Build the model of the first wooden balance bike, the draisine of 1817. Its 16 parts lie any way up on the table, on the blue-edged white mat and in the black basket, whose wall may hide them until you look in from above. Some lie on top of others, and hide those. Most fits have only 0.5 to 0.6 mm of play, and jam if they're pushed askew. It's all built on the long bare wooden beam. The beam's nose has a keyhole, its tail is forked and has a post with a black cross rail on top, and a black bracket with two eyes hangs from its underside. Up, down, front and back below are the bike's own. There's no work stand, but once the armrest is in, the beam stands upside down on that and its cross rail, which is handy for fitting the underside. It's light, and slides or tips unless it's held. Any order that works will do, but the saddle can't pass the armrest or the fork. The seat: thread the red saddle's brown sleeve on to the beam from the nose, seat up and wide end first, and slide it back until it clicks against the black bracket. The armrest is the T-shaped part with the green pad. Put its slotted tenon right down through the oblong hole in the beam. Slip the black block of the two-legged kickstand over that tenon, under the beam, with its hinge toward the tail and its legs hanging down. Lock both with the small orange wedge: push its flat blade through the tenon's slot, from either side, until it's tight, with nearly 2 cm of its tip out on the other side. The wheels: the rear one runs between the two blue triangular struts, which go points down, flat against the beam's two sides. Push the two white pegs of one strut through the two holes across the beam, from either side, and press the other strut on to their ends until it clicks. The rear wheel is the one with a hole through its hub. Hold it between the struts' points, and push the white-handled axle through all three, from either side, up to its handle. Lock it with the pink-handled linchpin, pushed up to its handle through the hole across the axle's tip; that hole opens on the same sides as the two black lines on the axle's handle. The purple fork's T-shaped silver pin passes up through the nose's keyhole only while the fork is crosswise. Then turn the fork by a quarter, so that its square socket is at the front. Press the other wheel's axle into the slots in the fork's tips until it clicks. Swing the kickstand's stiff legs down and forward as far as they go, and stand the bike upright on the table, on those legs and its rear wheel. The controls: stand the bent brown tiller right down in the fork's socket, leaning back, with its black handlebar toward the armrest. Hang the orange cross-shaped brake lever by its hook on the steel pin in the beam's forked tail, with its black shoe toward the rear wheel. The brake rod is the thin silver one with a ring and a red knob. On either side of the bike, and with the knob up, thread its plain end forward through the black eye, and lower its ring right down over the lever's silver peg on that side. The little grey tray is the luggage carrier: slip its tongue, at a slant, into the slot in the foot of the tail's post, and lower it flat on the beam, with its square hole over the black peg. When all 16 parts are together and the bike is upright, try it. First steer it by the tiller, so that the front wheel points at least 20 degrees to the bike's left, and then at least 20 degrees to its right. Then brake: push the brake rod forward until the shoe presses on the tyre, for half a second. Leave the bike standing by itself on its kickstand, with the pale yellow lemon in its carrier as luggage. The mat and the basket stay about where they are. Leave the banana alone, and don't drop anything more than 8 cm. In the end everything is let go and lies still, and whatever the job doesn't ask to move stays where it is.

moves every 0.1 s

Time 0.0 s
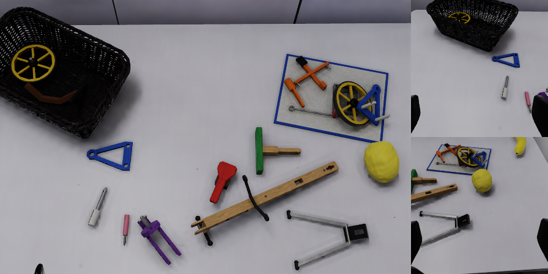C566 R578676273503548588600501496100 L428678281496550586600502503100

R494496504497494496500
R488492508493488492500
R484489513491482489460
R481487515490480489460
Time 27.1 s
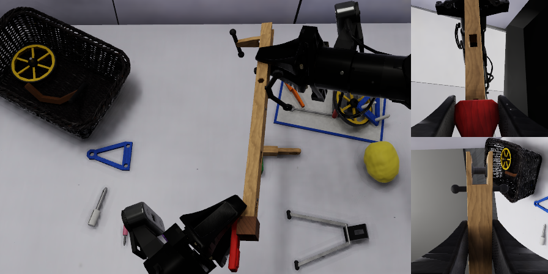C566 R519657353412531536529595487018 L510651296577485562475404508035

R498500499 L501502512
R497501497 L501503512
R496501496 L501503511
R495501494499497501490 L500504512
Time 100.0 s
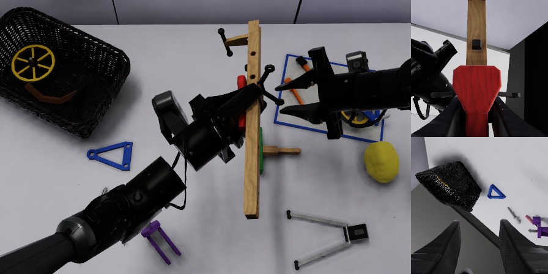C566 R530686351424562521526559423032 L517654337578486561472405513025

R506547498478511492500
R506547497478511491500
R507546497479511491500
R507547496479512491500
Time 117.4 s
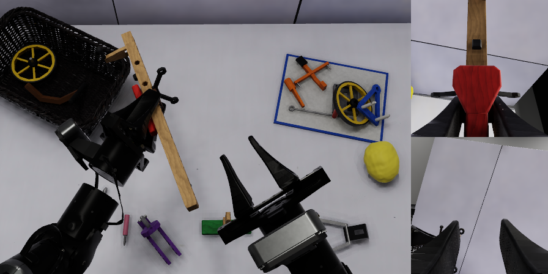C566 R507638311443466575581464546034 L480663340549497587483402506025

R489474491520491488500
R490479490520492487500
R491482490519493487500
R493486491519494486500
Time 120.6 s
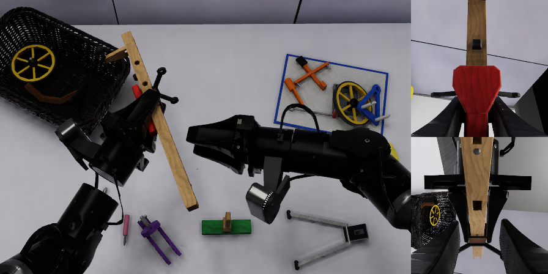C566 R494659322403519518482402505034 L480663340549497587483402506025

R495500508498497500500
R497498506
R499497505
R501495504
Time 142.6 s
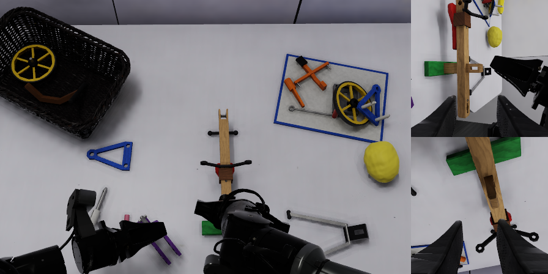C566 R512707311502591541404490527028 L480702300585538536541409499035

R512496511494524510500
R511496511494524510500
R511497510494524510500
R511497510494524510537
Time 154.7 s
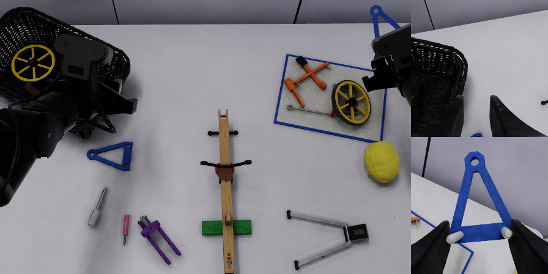C566 R580687381499546589587457523049 L460685358523571566596497471022

R483482500509488490490 L529488485492516501500
R482483499508489491490 L529486485494516500500
R480483498509488491490 L530483483495517499500
R482485498507490492490 L526484485496515499500
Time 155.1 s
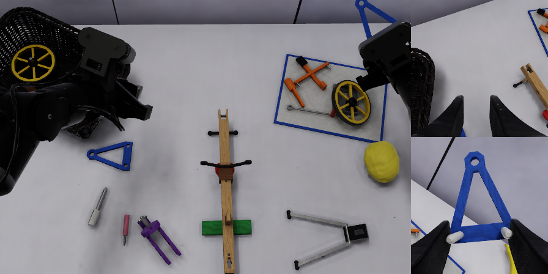C566 R575681381492538592578445530049 L470681353534575556589495454022

R479484496508488491490 L528481483497517498500
R476483495509486490490 L530480481497518497500
R480486495508488491490 L526482483498516498500
R476486493508487491490 L527480480499517497500
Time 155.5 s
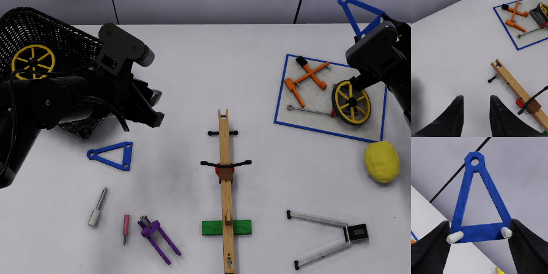C566 R568677381483532593567435535049 L478675348544576548579492439022

R474485491508486491490 L529477477499519497500
R478488492507488493490 L524480481499516497500
R475488490508487492490 L526479479500518496500
R472488488508485491490 L528478477501519495500
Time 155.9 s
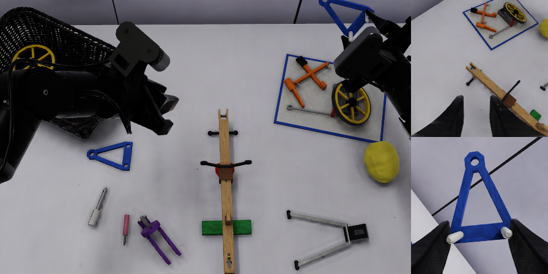C566 R559672379471526592555425538049 L486669342556574538565489425022

R477490490506488493490 L523482481501516496500
R474490487507486492490 L530488489500514491500
R472490484508485492490 L537495498499513487500
R478492487506488494490 L530498500498510489500
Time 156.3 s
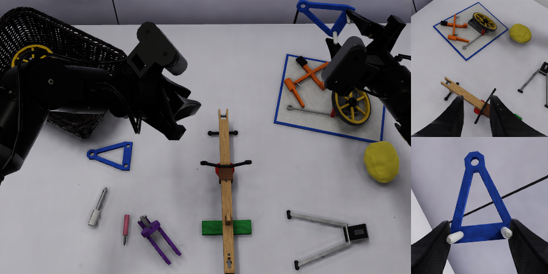C566 R552669377461523589543419540049 L495667340567568529553484417022

R474492484507486492490 L528498503499508489500
R471493480507484491490 L526497506499505488500
R466493475508481490490 L520496505500504490500
R463494472508479489490 L512494503501502494500
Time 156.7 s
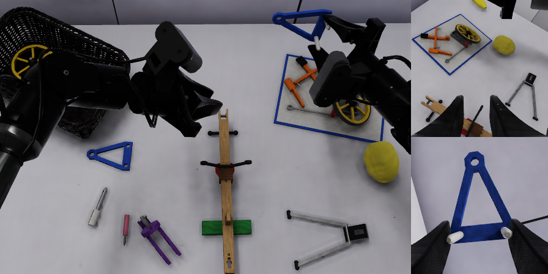C566 R542667372448521583527412539049 L502669341575562524547477415022

R464496469508479489490 L505493501501501497500
R466499467508478489490 L502493500
R468501465507478489490 L502493500
R470503465507479490490 L502493500
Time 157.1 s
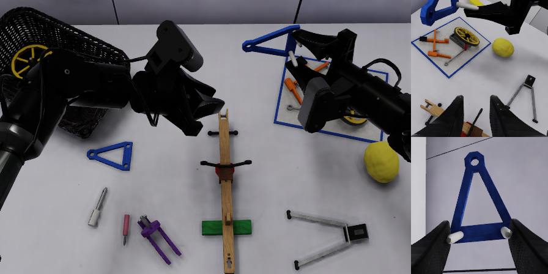C566 R531666363432522570507407535049 L502668342576561524546477414022

R479503474504485493490 L501494500
R483504476503487494490 L501497499
R487504478502489494490 L500499498
R487504478502489495490
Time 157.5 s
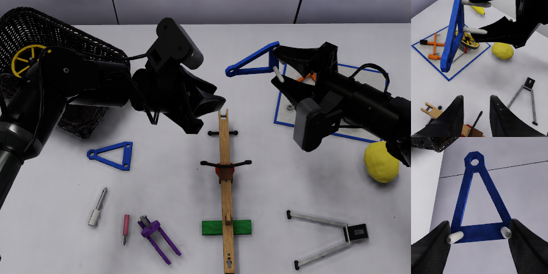C566 R524666355423525559493405531049 L503667342576560525546477414022

R489504480502490496490
R493504486501494497490
R495504488501495497490
R496504489500496498490
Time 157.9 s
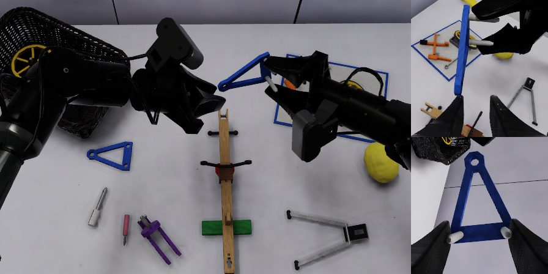C566 R522667352420526554489405529049 L503667342576560525546477414022

R496504488500495498490
R495503488500495498490
R495503488500495498490
R495503488500495498490
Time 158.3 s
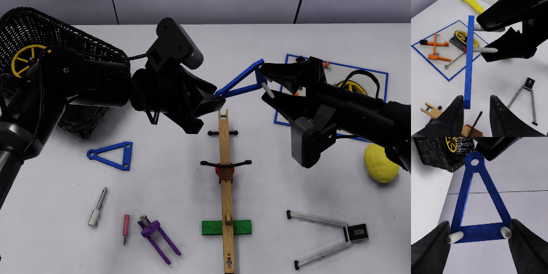C566 R520667349418527550485405527049 L503667342576560525546477414022

R497503490500496498490
R499503493
R500503495
R500502497
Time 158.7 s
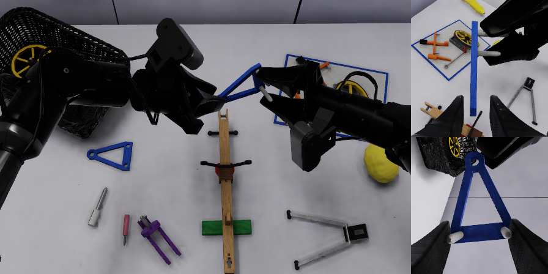C566 R520667348417528548483405526049 L503668342576560524546477414022

R500502497
R500502497
R500501497
hold
hold
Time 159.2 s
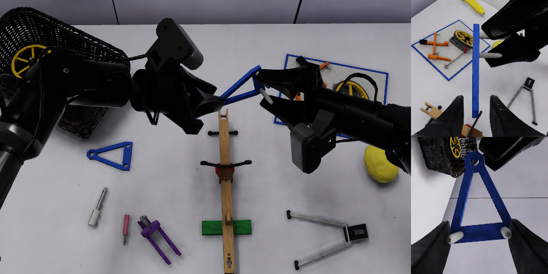C566 R520668347417529548482405526049 L503667342576560524546477414022

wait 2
L506506503
L511511506501499500500
L514514506
L515515508
L512514508
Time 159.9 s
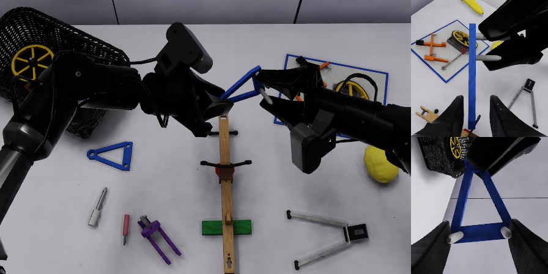C566 R520668347417529548483405527049 L506670342576560524545477414022

L511512508
L510510508
L509508507
L508507507
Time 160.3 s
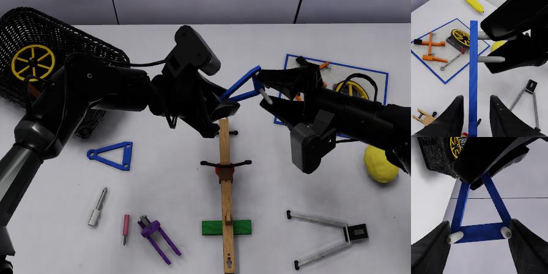C566 R520668347417529548483405527049 L509673343576560524546476414022

L509507507
L508506507
L507504507502498500478
L504502506502498500478
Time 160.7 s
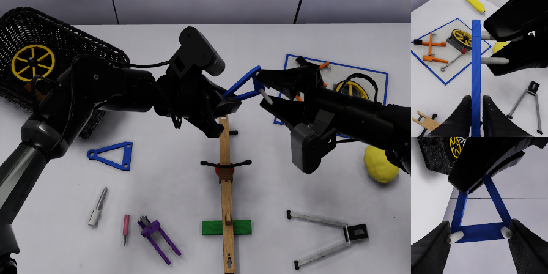C566 R520668347417529548483405527049 L510674344576560525546477414007

L504502505501499500491
L505501503501500500495
L505501503501500500495
L504501503501500500495
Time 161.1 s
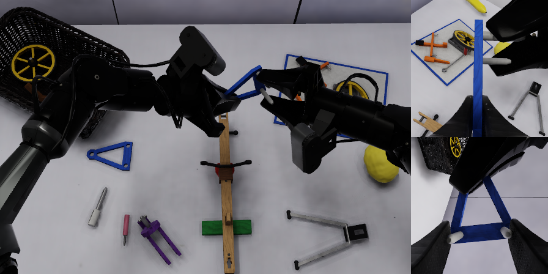C566 R520668348417529548483405527049 L510674344576560525546477414005

L504501502
L503500502
L502500501
R498500499
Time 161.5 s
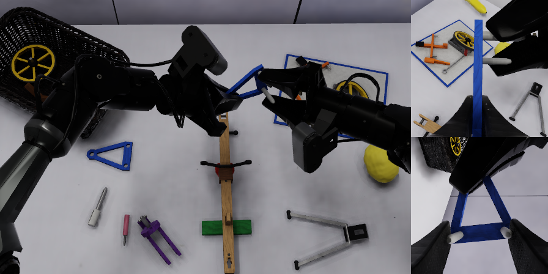C566 R520668348418529549482405527049 L511675344576560525546478414005

R498500499
R497500498
R498500498
R498500499
R498500498
R498500498
R498500499
R498500499
R498500498
R499500499
R500500500
R500500500500500500514
R500500500500500500511
R500500500500500500509
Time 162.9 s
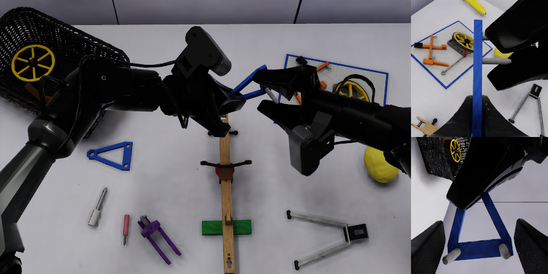C566 R518667346415528545482405526059 L512675344576560525546478414005

R507501506500503499500 L496500500
R512502510500505498500 L494500502
R512502510500506498500 L494500502
R510502509500505499500 L495500500
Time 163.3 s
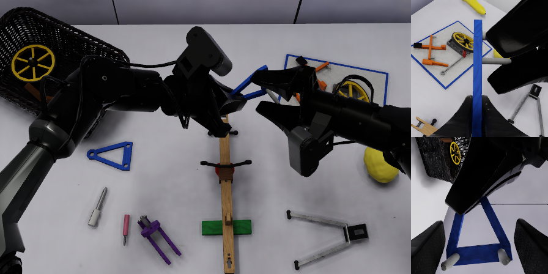C566 R519668346416528547483405526059 L512675345576560526547478414005

R508502507500504499500 L497500499
R504501504 L499500498
R502500502 L499500498
L500500497
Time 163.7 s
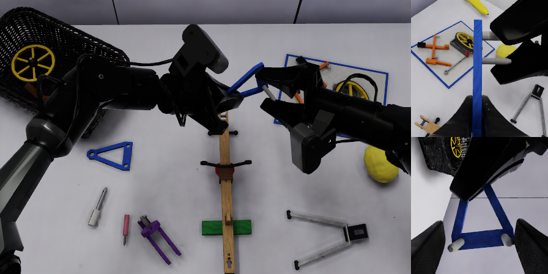C566 R520668347417529548482405527059 L511675345576560526547478415005

L500500498
hold
R509497494
R519495489
R520490481503500497500
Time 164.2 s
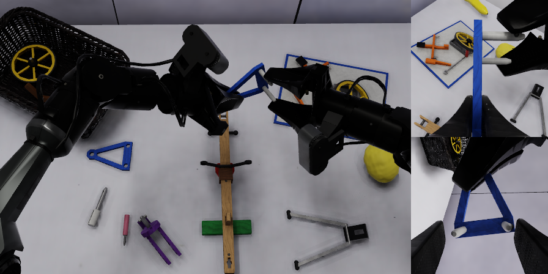C566 R524667347419529550483405527059 L511675345576560526547478415005

R515485474506498494500
R499483472512498489500
R487483474516500487500
R482482476519502485475
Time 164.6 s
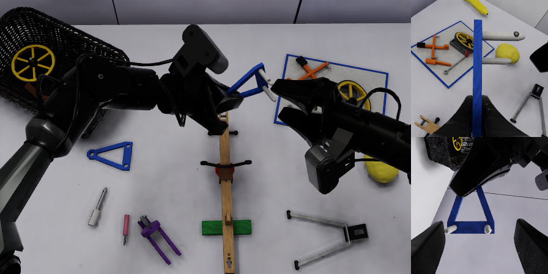C566 R524661339422531554473405515053 L511675345576560526547478415005

R482481477521503484475
R487478476522504485487
R490477474522504486500
R495474472522505487500
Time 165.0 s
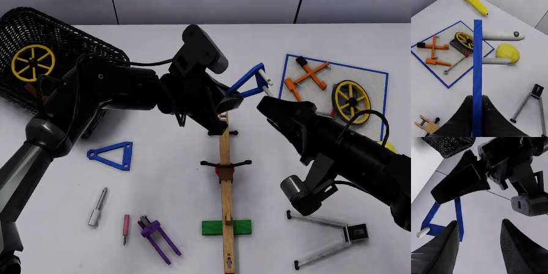C566 R519654331429529564458409495035 L511675345576560526547478415005

R498472471522505488500
R504470470523506489500
R508470470523507489500
R508478479517505492500
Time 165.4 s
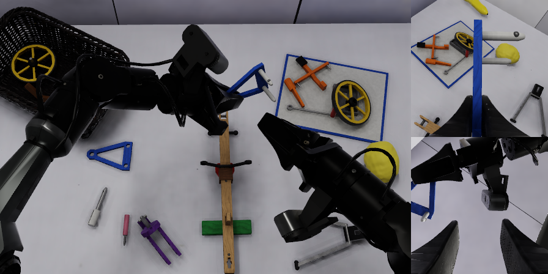C566 R519644321436521574447418477035 L511675345576560526547478415005

R513478479515506494500
R517477477515507495500
R517478477514506495500
R512490483510507493500
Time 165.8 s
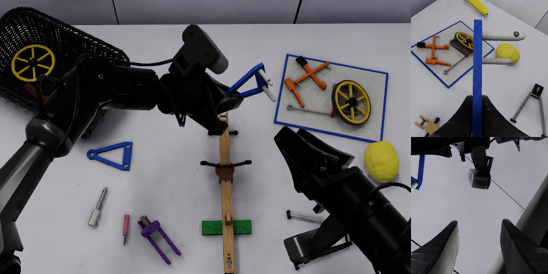C566 R523637314443512581441425470035 L511675345576560526547478415005

R505504487506507491500
R494520494500505490500
R487530500496503490500
R480536504493501490500
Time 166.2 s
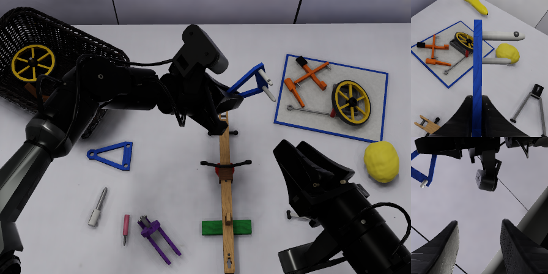C566 R522642312448517584434430473035 L511675345576560526547478415005

R484529504494501492500
R483530501494500492500
R482534500493501490500
R479539500492501489500
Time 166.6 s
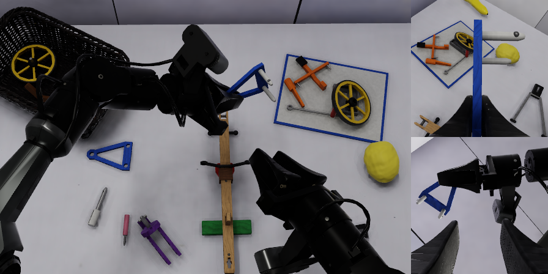C566 R516656313452532582426435482035 L511675345576560526547478415005

R485529500495500491500
R486527498495500491500
R485530497495500490500
R482538496494500488500
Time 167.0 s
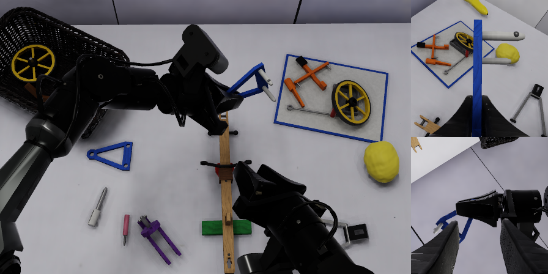C566 R512665313456541580420441487035 L511675345576560526547478415005

R486526497496500491500
R487526495497500491500 L502505498502503503495
R487529493497500490500 L504510496505506507495
R486537492496500487500 L506515494507509510495
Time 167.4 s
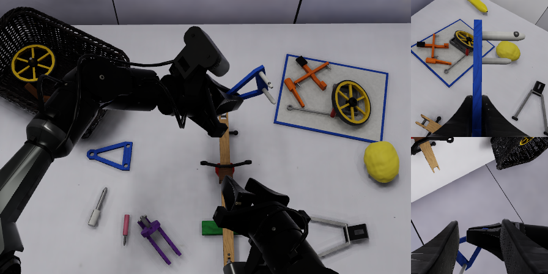C566 R509676311462551577414450491035 L511676344575561526545481413005

R490526494497500491500 L506512495506507509495
R492527492497501490500 L507513496506507509495
R492530490497500488500 L507515497506508510495
R491537488496500485500 L507517497508509511495
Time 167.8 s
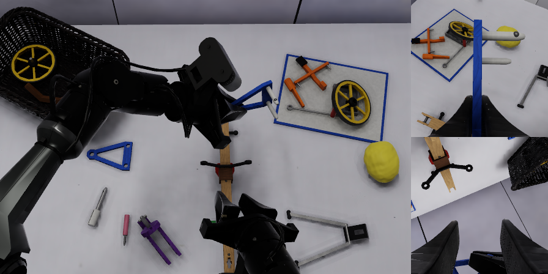C566 R506689308471561574408461496035 L513680342570568523538492408005

R493526491498500489500 L505513499506507508495
R495526490498500489500 L505513499506508508495
R496530488499500487500 L506514499507509509495
R497535486498499485500 L506515498508510511495
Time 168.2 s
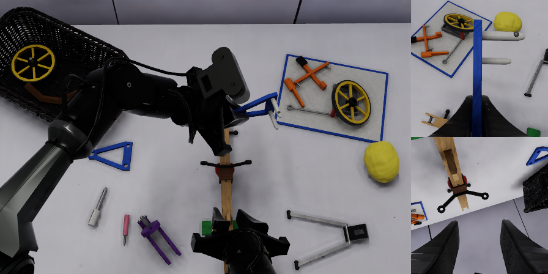C566 R506698305479566572404472498035 L513683341567571522531501405005

R499537484498500483500 L506517497510511513495
R502537483499500482500 L506518497511512513495
R502530485500499485500 L506515498509510511495
R503525487500499486500 L506516500510511512495
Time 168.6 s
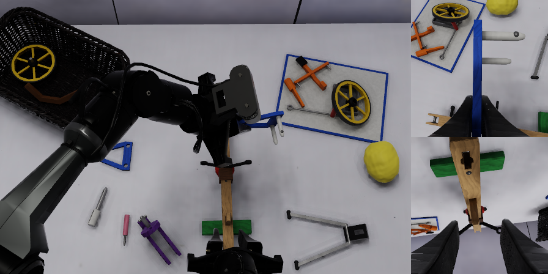C566 R507710300492571570401489500035 L514688339561577521517513402005

R503523487501499486500 L506516500511512514495
R502516491501499490500 L506518500513514515495
R500507495501498494500 L506518500514515516495
R498500498501498498500 L505517501514515516495
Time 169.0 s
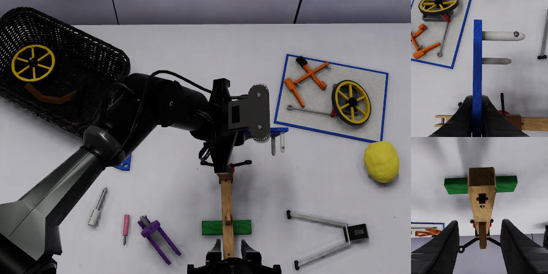C566 R508715298499572569400498501035 L516693338552582523500527404005

R497499499501498498500 L506515503514515516495
R497499500 L506514504514515516495
R497499500502498498500 L506513504514516516495
R497499499 L506512504515516516495
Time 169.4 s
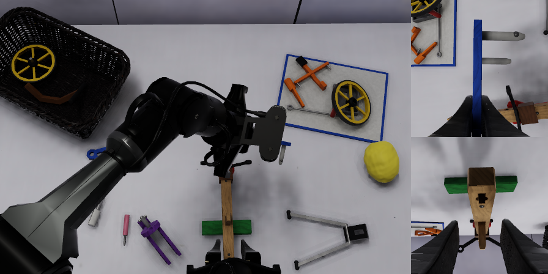C566 R508715297499572570400499500035 L517696338543586528478540411005

R498499499 L506511504515516515495
R498499500 L507509505515515515495
L508507507515515515495
L509505509516515515495
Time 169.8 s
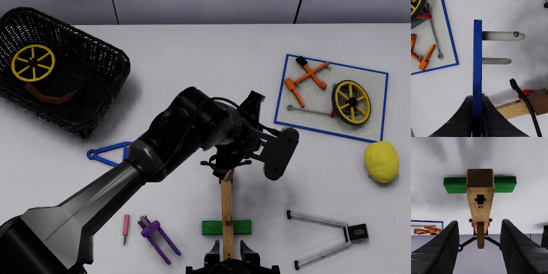C566 R508715297499571570400500500035 L518699339535587534457547423005

L509504508516516515495
L509503508515516515495
L510502508515515515495
L511500508516515515495
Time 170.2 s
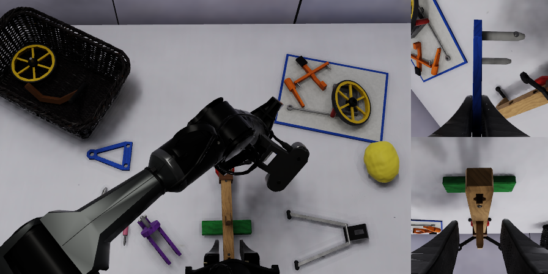C566 R508714297499571570400500499035 L521699341528586542438550440005

L512499507516515515495
L512499507516515515495
L512499508516515515495
L510503508515514517495
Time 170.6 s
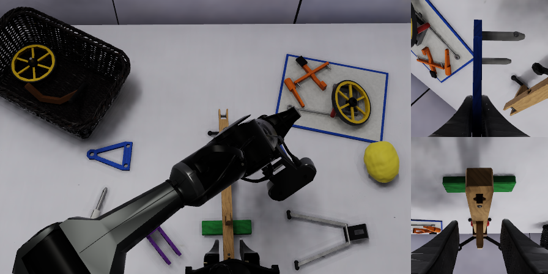C566 R508714297499571570400500499035 L524699342523582552422547460005

L509507509514514518495
L507512509512513520495
L505516509511512521495
L503516509510511522495
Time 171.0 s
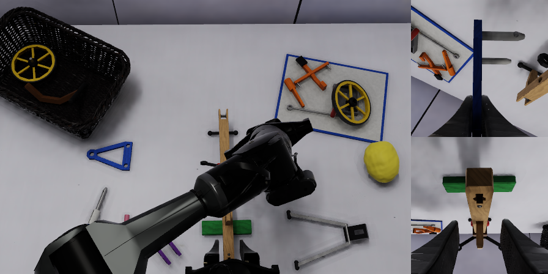C566 R508714297499571570400500499035 L526703344515580559409534476005

L503516509510511522495
L503513509511511522495
L504512509511511522495
L499509508511510521495
